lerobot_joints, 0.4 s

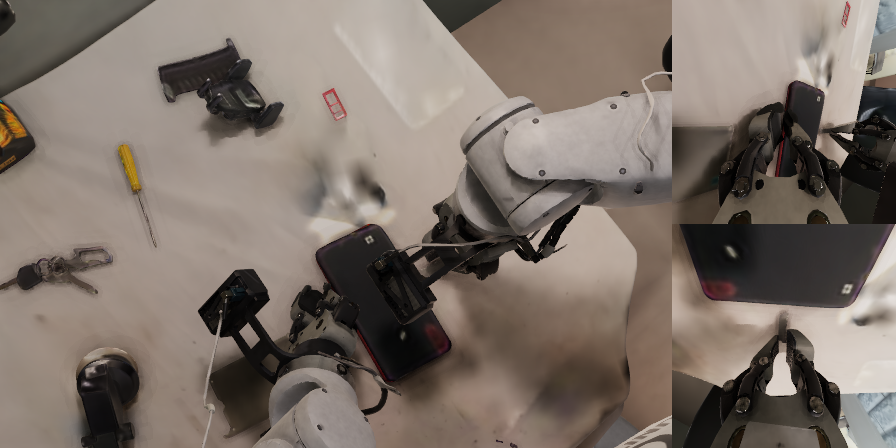R joints -39 -53 14 -97 -45 -28 70, 332 -99 19, 0 18 -98, 100 -3 0, 10. L joints 97 -96 -75 -98 60 11 -43, 369 38 17, 55 -44 -71, 10 -81 58, 0. Camera 211 134 955, 23 -15 -96, -56 -83 0
{"right_j1.pos": -39.1, "right_j2.pos": -52.9, "right_j3.pos": 13.6, "right_j4.pos": -96.8, "right_j5.pos": -45.4, "right_j6.pos": -27.6, "right_j7.pos": 69.7, "right_grip.pos": 8, "left_j1.pos": 97.2, "left_j2.pos": -95.6, "left_j3.pos": -75.1, "left_j4.pos": -98.0, "left_j5.pos": 59.6, "left_j6.pos": 11.3, "left_j7.pos": -43.4, "left_grip.pos": 0}

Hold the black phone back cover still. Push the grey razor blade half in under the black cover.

{"right_j1.pos": -38.9, "right_j2.pos": -53.5, "right_j3.pos": 13.6, "right_j4.pos": -96.5, "right_j5.pos": -45.4, "right_j6.pos": -27.3, "right_j7.pos": 69.8, "right_grip.pos": 0, "left_j1.pos": 97.1, "left_j2.pos": -95.5, "left_j3.pos": -75.0, "left_j4.pos": -98.0, "left_j5.pos": 59.4, "left_j6.pos": 11.4, "left_j7.pos": -43.3, "left_grip.pos": 0}
